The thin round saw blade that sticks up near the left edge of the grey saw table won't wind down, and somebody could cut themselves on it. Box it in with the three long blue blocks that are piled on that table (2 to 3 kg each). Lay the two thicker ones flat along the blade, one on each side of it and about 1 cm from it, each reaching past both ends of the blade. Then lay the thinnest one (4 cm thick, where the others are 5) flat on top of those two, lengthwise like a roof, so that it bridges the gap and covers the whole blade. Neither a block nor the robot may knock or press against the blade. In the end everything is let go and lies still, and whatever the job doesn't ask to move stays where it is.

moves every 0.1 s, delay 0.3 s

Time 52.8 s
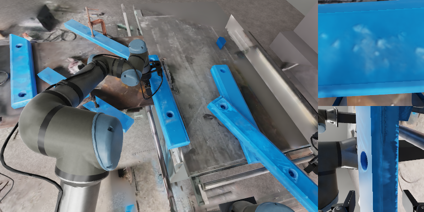C557 R677676289427544448536590525068 L505697406520598505524500403087

L511501502
L508501501
L506501501
L504501500
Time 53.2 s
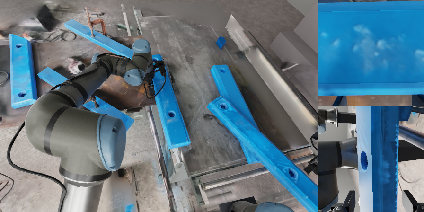C557 R677676289427544448536590525068 L509697406520598505524500403087

L503501500
L502501499
L499497499
L495492498
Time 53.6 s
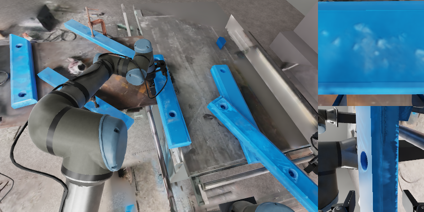C557 R677676289427544448536590525068 L510697407520598505524500403087

L496478501501500501500
L498466506503500501500
L506458510505500501500
L510457512505500501500
L512456513505500501500
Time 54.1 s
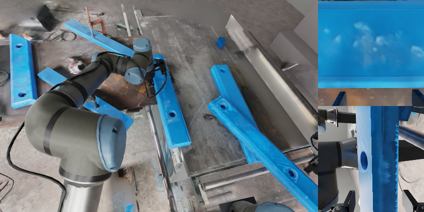C557 R677676289427544448536590525068 L509694407520598505524500403087

L511457513505500501500
L511459511505500501500
L512457512505500501500
L509467509504500501500
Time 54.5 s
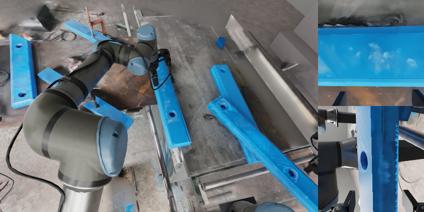C557 R677676289427544448536590525068 L512679411518598510524506403087

L505480506
L501496502
L501497502
hold
